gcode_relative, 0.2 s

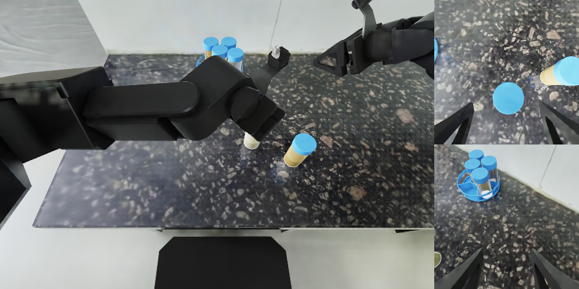R 623 -230 168, 58 48 -65, 62 -78 -2, 56. L 483 -58 132, 37 -44 -82, -76 -65 0, 79. Base. Camera 219 25 458, 50 0 -87, 0 -100 0

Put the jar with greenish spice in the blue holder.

T1 G91 G1 X0.0 Y0.0 Z0.0 A0.0 B0.0 C0.0 S57.2
T2 G91 G1 X7.5 Y-2.1 Z-7.0 A-0.1 B-1.0 C0.1 S80.4
